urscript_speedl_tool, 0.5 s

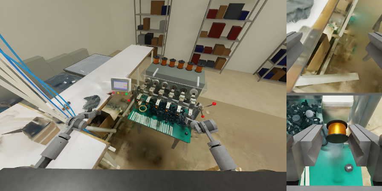R 427 799 500, 28 71 65, 92 0 -40, 32. L -474 801 587, 0 69 73, 100 0 -1, 74. Base. Camera 1036, 0 70 71, 100 0 0

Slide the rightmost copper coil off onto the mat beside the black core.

speedl(in_tool([-0.001, 0.004, 0.000, -0.01, 0.00, 0.00]), a=5) # right
rq_move(185) # right
speedl(in_tool([0.000, 0.000, 0.000, 0.00, 0.00, 0.00]), a=5) # left
rq_move(0) # left
set_base([0.000, 0.000, 0.000])
